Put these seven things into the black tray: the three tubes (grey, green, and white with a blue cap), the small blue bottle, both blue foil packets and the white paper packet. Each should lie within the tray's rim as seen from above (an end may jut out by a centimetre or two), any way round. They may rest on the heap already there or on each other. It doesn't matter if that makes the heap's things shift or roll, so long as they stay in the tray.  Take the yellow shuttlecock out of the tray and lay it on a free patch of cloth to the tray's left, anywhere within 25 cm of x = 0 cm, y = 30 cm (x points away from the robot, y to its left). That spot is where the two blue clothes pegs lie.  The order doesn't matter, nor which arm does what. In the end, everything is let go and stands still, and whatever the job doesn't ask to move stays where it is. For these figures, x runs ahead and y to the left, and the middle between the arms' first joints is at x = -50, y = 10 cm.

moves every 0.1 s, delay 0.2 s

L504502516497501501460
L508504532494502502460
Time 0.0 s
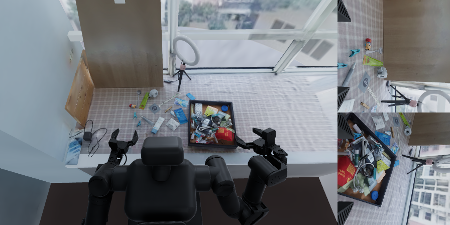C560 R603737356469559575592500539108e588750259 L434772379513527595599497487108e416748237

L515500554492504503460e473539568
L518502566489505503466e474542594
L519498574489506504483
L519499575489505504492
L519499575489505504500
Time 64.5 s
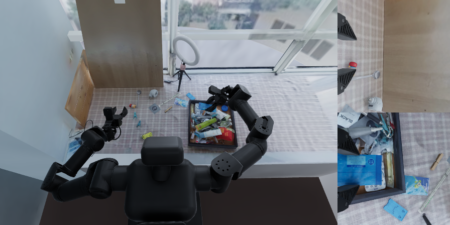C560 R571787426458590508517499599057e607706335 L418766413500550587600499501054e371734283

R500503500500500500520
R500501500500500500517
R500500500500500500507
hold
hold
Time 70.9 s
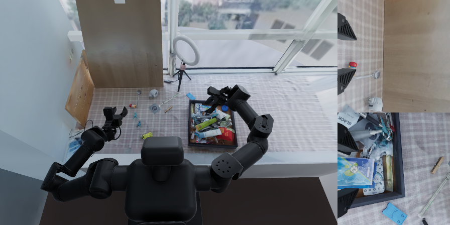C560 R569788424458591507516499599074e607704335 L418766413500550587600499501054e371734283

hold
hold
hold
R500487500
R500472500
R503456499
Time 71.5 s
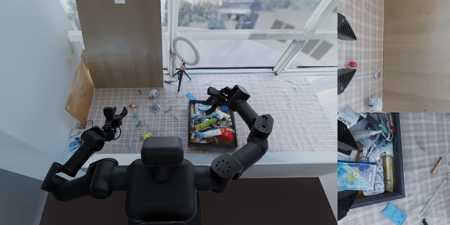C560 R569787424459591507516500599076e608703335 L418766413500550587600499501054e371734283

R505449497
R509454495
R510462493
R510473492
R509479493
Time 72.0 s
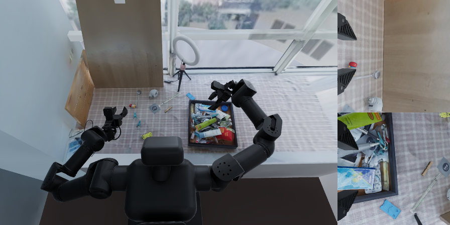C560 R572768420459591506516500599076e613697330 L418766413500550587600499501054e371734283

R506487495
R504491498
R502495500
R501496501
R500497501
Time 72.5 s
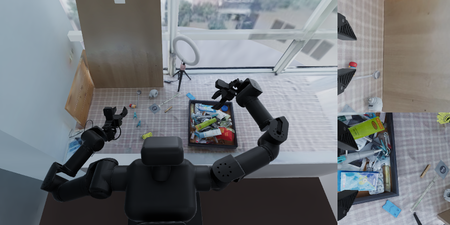C560 R575763418458591507516500599076e615694327 L418766413500550587600499501054e371734283

R500497501
R500497501
R500497501
R500497501
hold
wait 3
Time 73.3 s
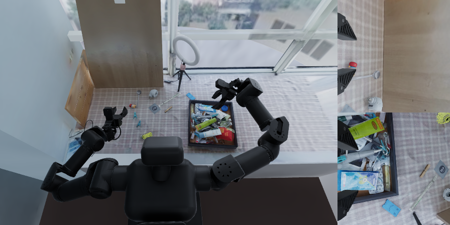C560 R575762418458591507516500599076e615694327 L418766413500550587600499501054e371734283

hold
hold
hold
hold
hold
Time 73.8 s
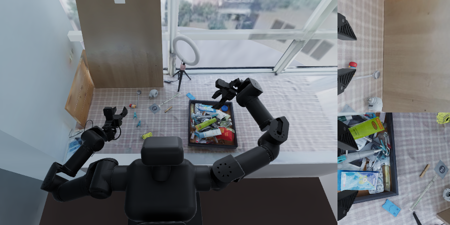C560 R575762418458591507516499599076e615694327 L418766413500550587600499501054e371734283

hold
hold
hold
hold
hold
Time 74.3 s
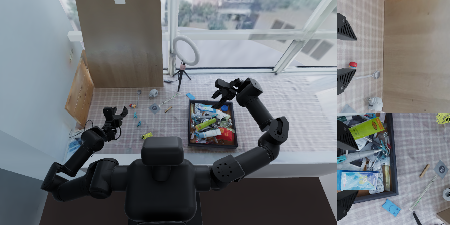C560 R575762418458591507516499599076e615694327 L418766413500550587600499501054e371734283

done
